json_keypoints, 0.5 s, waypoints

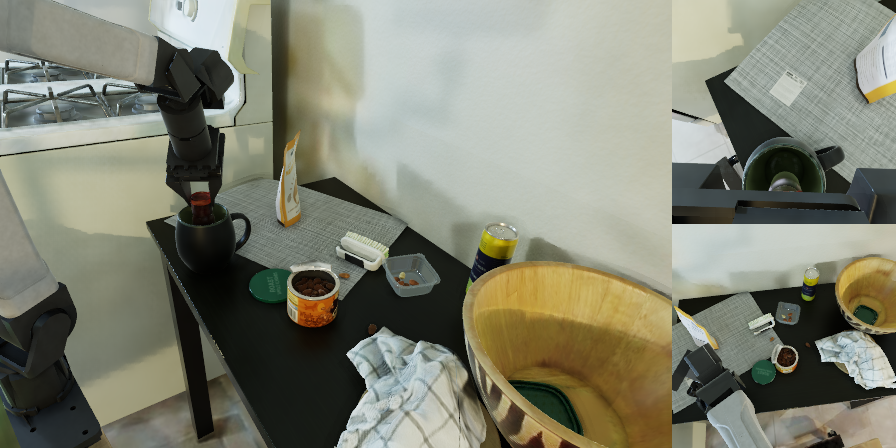R 299 138 145, 31 40 -86, 79 -61 0, 32. Camera 1 -464 503, 62 59 -52, 71 -70 6
{"arm": {"points": [261.9, 90.9, 248.3, 278.7, 154.4, 144.5, 320.0, 122.3, 144.7]}}

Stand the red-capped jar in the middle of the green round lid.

{"arm": {"points": [271.6, 71.8, 374.0, 302.1, 125.9, 270.9, 318.0, 113.7, 271.1]}}
